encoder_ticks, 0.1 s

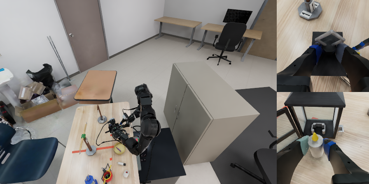R joints -20 31 -31 67 24 -1 46, 202 -165 49, 86 35 -36, 38 -93 0, 24. L joints -21 -5 53 70 -12 -22 16, 268 -139 118, 28 -80 -52, -94 -33 0, 22. Camera 123 560 1116, -10 -74 -66, -99 13 0
1820,2404,1699,2805,2323,2041,2570,24,1805,1993,2650,2849,1908,1801,2232,22

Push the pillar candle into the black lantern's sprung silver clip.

1841,2397,1695,2793,2319,2048,2570,11,1805,1991,2649,2852,1909,1805,2242,9
